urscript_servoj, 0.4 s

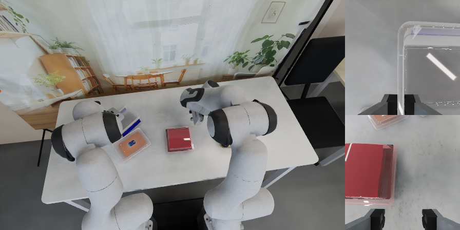R joints -3 22 8 -126 30 144 -66, 550 -143 127, -1 34 -94, 100 1 0, 41. L joints 13 29 -1 -127 -13 157 27, 537 348 63, 6 -8 -100, 68 -73 10, 7. Camera -131 20 1182, 55 -4 -83, -10 -99 -2
servoj([-0.0575, 0.3821, 0.1370, -2.1919, 0.5298, 2.5215, -1.1563]) # right
rq_move(122) # right
servoj([0.2321, 0.5038, -0.0122, -2.2122, -0.2317, 2.7429, 0.4789]) # left
rq_move(233) # left

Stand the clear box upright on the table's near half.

rq_move(119) # right
servoj([0.2361, 0.5168, -0.0166, -2.1924, -0.2569, 2.7587, 0.5041]) # left
rq_move(255) # left
